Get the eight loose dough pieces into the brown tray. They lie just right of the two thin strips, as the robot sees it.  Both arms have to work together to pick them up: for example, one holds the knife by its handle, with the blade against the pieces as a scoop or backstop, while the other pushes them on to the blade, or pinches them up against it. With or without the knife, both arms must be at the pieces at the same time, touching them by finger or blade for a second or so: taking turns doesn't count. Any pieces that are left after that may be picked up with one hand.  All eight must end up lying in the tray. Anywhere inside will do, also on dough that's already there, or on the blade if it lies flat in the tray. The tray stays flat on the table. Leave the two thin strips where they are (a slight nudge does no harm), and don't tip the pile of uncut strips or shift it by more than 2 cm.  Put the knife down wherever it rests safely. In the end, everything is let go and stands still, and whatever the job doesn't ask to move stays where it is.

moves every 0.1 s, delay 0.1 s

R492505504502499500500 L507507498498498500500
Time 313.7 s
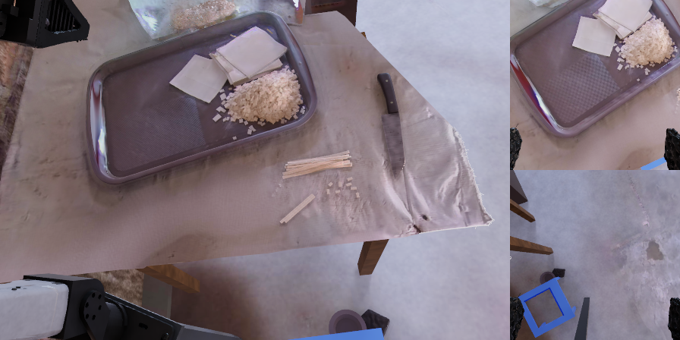C561 R605560265518589542593499463094 L437558328516588545594500467094

R484511507503497500500 L515514496496497500500
R474516511506496499489 L523521495494494500494
R468513514510496498489 L526523495494492500494
R469510516512497497494 L525522497495490500500
R472509519513498497492 L523523498495488500495
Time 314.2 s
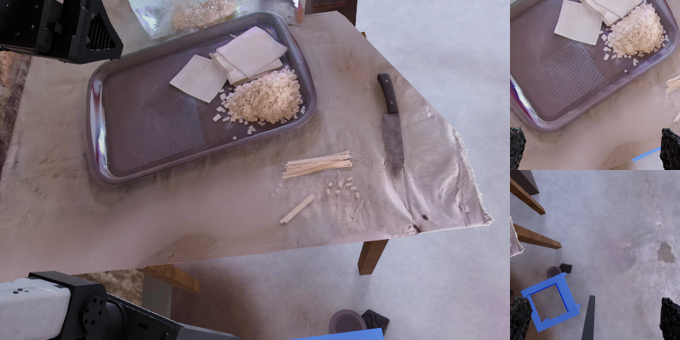C561 R595569268512589544596502470084 L445565325516591538595497468089

R474510521514499497493 L523524499495488501495
R473512522514499497500 L524525499494488501500
R483504517512501497500 L516519501496490501500
R484502518513502497492 L516519501496489501495
R481503520514502497492 L518521500496489501495
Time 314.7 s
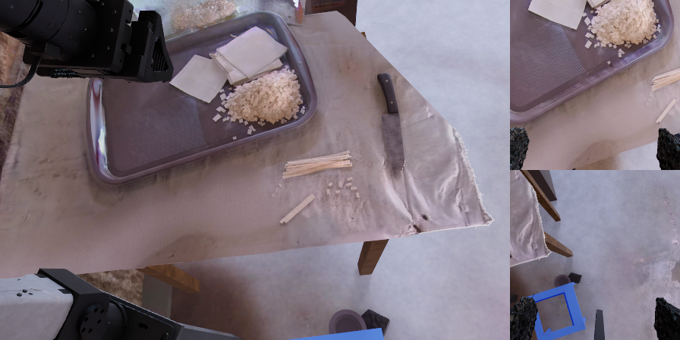C561 R582578273509585552598503479075 L455574323513594531597494476084

R473510521514499498500 L524526498494490501500
R482504517512501498500 L517522499495491502500
R484501519513502498492 L517521500496491502500
R481501521515501498492 L519521499496491501500
R472507522515499499500 L524526496494491501500
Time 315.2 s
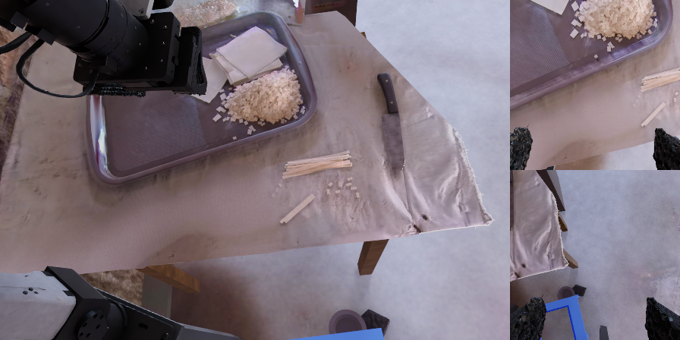C561 R571585278507581559599503485064 L464581321511596525599493485080

R482502518513501499500 L517522497495492502500
R482500521514502500492 L518521497495491502492
R479501523515501500492 L520522496495491502492
R471509524514499500500 L524526495493491502500
R480506520512500500500 L518522497494493502500
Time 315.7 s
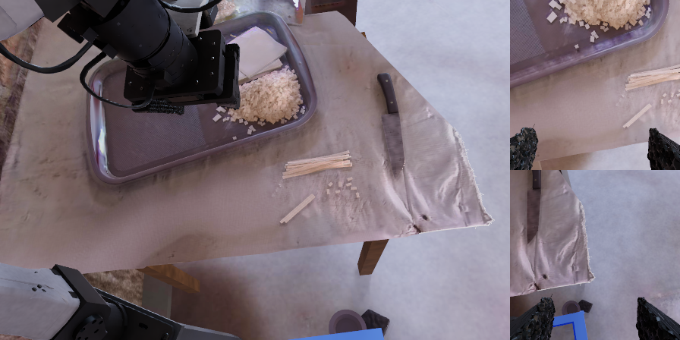C561 R560592282503575566600503492054 L473589319509598519599492493073

R480505522512501500492 L518522496494492502495
R477504524514501500492 L521522494494492501495
R469510525514499500500 L527526491492492501500
R479506521512500501500 L521521493494494500500
R479503522513501501492 L521520493493493500500
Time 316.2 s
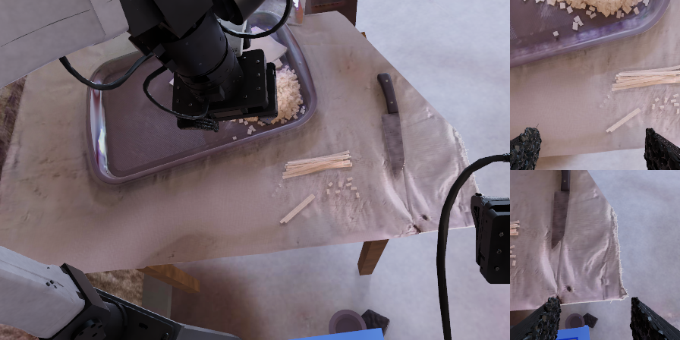C561 R547602288499570571600501500047 L482600318505599511600495501069

R475502524514500502492 L524519493493493499500
R467508525514498502500 L529524490492493500500
R477506520512500502500 L524518492494494499500
R477503521513500502493 L525516493494494499492
R474502523514500502493 L526516494494493498492
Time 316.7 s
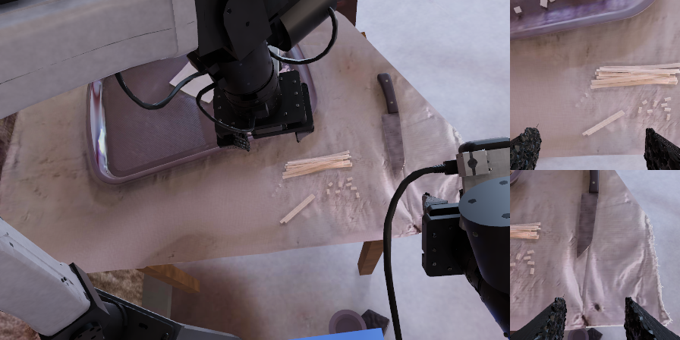C561 R538608293496565576600501505038 L489607316504600506600495508067

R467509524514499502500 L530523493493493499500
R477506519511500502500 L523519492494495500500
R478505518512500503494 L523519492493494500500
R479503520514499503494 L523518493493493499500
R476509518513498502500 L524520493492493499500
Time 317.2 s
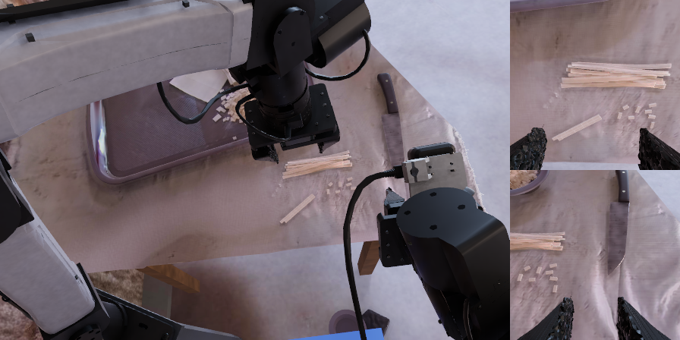C561 R528615298492558581600501510029 L498615314505600500599495515062

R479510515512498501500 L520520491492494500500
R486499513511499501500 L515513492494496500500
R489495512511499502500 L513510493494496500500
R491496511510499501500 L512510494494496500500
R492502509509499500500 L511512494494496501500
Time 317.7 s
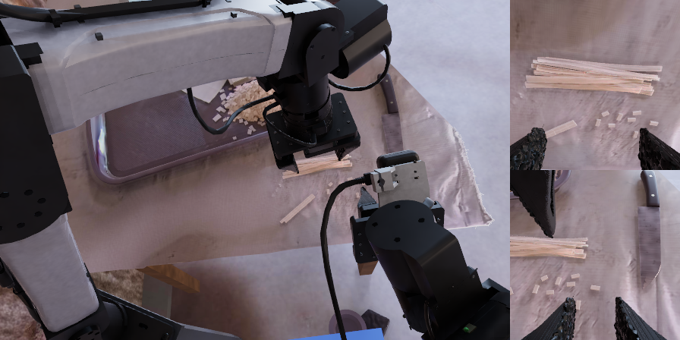C561 R521621302488552585599501514028 L504621313506600495598495521062

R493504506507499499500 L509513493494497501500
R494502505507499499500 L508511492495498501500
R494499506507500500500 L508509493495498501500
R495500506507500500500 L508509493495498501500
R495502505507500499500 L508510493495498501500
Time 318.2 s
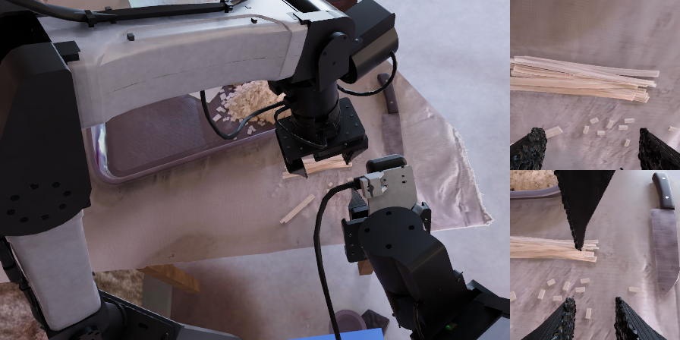C561 R518624303485548586599501516028 L506625313507599492597495524062

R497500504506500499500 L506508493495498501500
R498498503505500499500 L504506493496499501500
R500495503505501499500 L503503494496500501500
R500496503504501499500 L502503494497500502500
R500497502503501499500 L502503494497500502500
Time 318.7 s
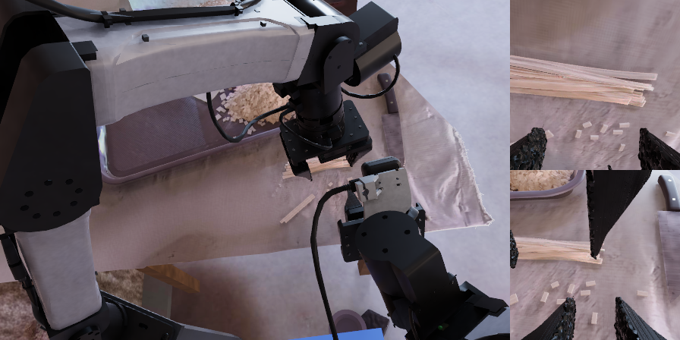C561 R517625304484546587598501517028 L507626313508599490596495526062

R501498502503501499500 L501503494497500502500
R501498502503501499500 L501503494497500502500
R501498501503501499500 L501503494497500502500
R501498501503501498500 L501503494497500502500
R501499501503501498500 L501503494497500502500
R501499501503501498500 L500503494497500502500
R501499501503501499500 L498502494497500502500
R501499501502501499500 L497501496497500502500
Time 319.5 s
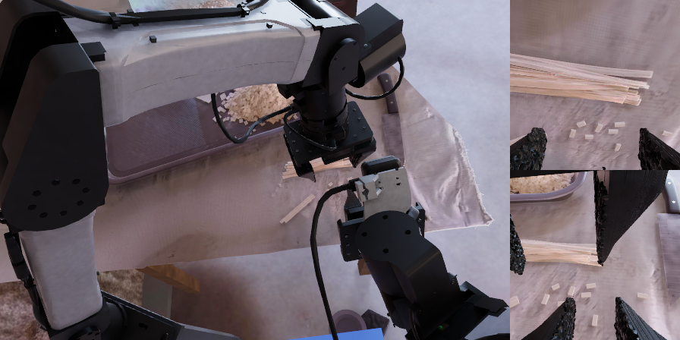C561 R517625304484545588598501518028 L509627312508599489596495526062

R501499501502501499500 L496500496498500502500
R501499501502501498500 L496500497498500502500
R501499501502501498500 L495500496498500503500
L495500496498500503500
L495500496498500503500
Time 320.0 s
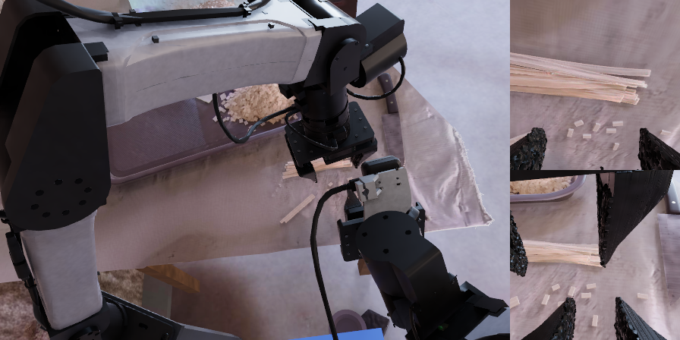C561 R517625304484545588598501518028 L509627312508599489596495526062

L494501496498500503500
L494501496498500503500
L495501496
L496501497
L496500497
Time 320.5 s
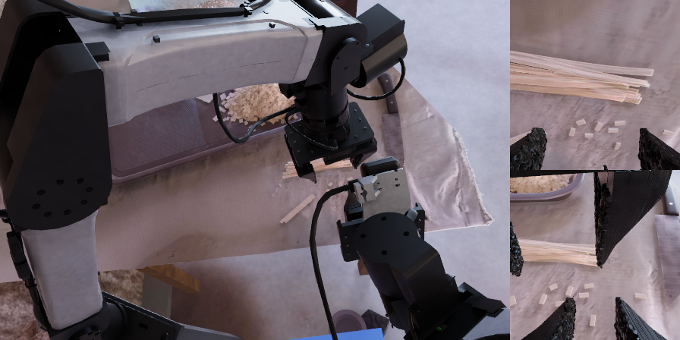C561 R517625305485545588599499517028 L509627312507599489596496526062

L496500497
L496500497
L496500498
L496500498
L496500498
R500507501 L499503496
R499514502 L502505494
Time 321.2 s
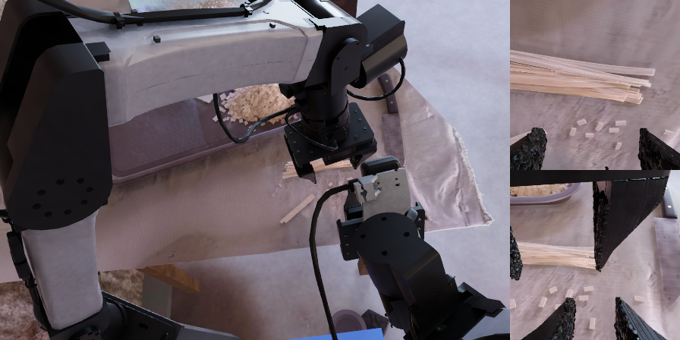C561 R517625305486544589599499517028 L509627312507599489596496526062

R500516502 L506508492498500503500
R500512502 L508509492498500503500
R499505503 L504509495498500503500
R499505502 L498508496498499503500
R501509499499500500500 L496507497498499503500
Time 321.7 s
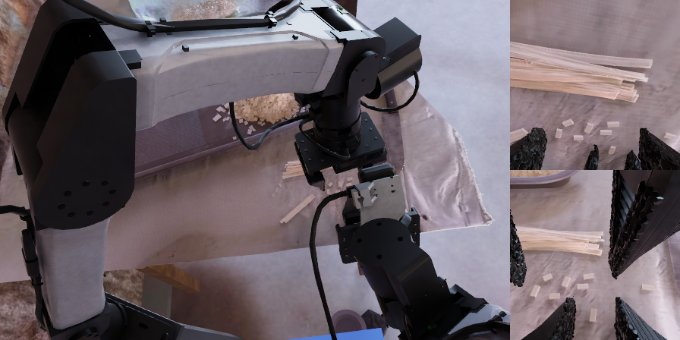C561 R517630305486544589599499517028 L512630310505599487597499526062

R503513496497500499500 L495507498498499503500
R504514495495499498500 L496506498498500503500
R504517493494499497500 L496505498
R505520492492499496500 L496504498
R506522491491499495500 L495505497
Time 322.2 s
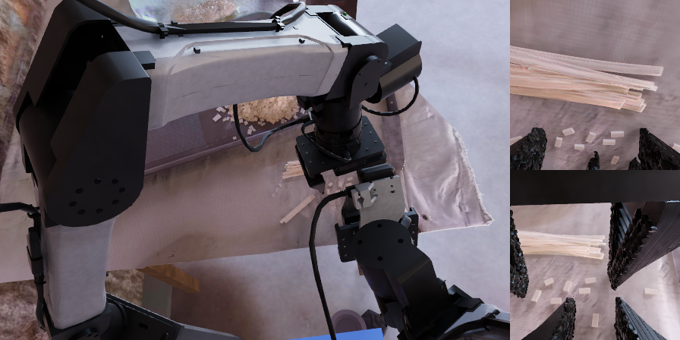C561 R517630306485542589599499517028 L511632309503599486597501526062

R506524490491499495500 L495506497498500502500
R506524490491499495500 L494508497498500503500
R506523490491499495500 L494510497498500503500
R506524490491499495495 L494509497498500503495
R506523490491499495495 L494509497498500503495
R506523490491499495495 L494509497498500504495
R507523490491499495495 L493509497498500504495
R507523490491499495495 L493509497498500504495
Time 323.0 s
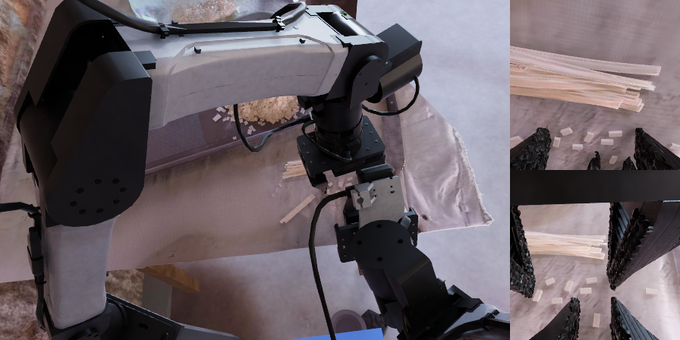C561 R517630306485542589599499517021 L512632310504599486597500526055

R507524490491499495495 L492509496498500504495
R507523490491499495495 L492509496498500504495
R507523490491499495495 L491509496498500504495
R507523490491499495495 L491509496498500504495
R507524490491499495495 L491509496498500504495
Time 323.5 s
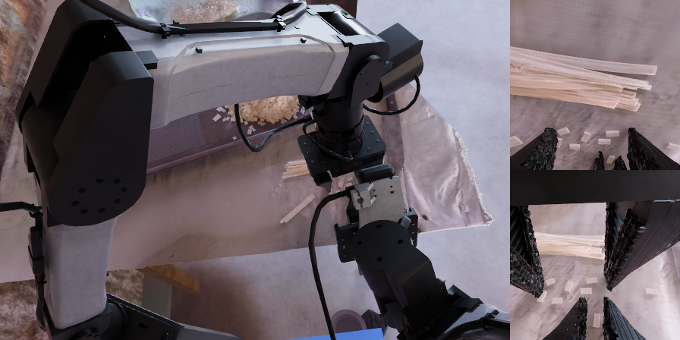C561 R516630306485542589599500517012 L512632310504599485597500526047

R507523490491499495495 L491509496498500504495
R507523490491499495495 L491509496498500504495
R507523490491499494495 L491509497498500505495
R507523490491499495500 L491509497498500504495
R507523490491499495500 L491509497498500504495
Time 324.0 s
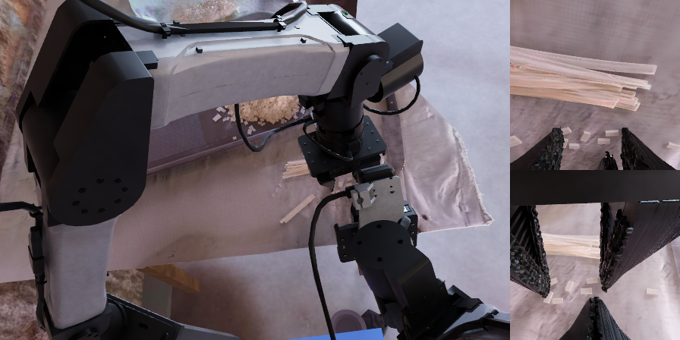C561 R516630306485542589599500517002 L512632309504599485597500526039

R507523490491499494500 L491509496498500504495
R507523490491499495507 L491509496498500504495
R507523490491499495500 L491509497498500504495
R507523490491499494500 L491509497498500504495
R507523490491499495500 L491509497499500504495
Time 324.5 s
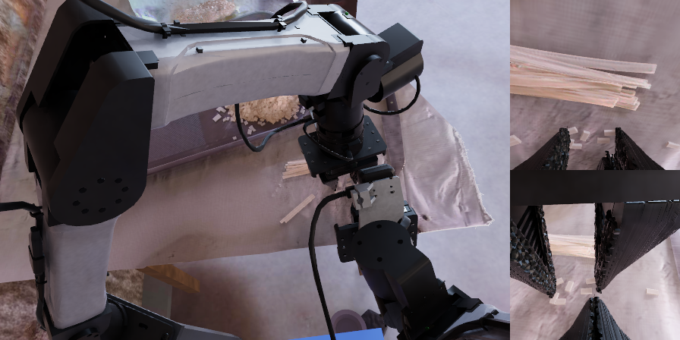C561 R516630306485542589599500517002 L512632309504599485597500526031

R507523490491499495500 L491509497499500504495
R507523490491499495500 L491509497498500504495
R507523490491499495500 L491509497498500504495
R507523490491499495500 L491509497499500504495
R506523490491499495500 L491509497499500504495
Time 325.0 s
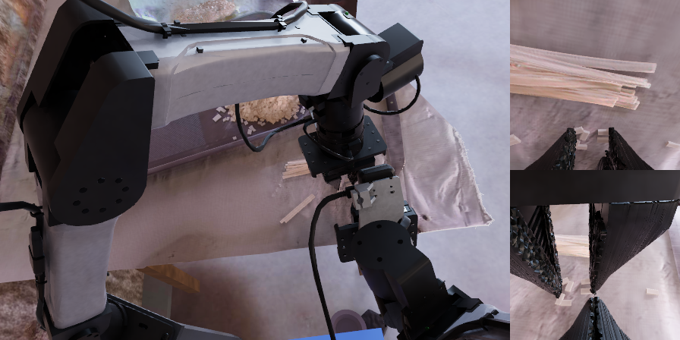C561 R516630306485542589599500517002 L512632309504599485597500526022

R506522490491499495500 L490509497499500504495
R506521490492499495500 L490509497499500504495
R506521490492499495500 L490509497499500504495
R506522490491499495500 L491509497499500504495
R506521490491499495500 L491509497499500504495
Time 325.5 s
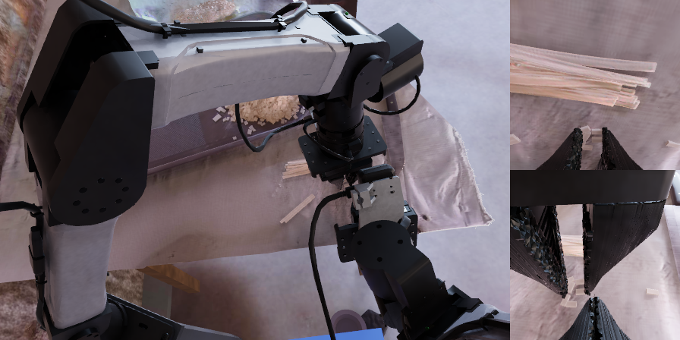C561 R516630306485542589599500517002 L512632309504599484597500526014

R506521490492499495500 L490509497499500504495
R505521490491499495500 L490509497499500505495
R505522490491499495500 L490509497499500505495
R506521490492499495500 L490509497499500505495
R506521490492499495500 L490509497499500505495
